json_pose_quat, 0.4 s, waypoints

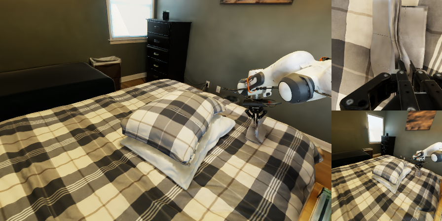R 526 494 117, 5 -29 -96, -29 91 -29, 9. Camera -544 190 712, 57 64 -51, 77 -64 6
{"arm": {"position": [0.526, 0.494, 0.117], "rotation": [0.003, -0.147, 0.978, -0.148], "gripper": 0.009}}

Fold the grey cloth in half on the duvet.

{"arm": {"position": [0.536, 0.496, 0.115], "rotation": [0.022, -0.138, 0.976, -0.166], "gripper": 0.000}}
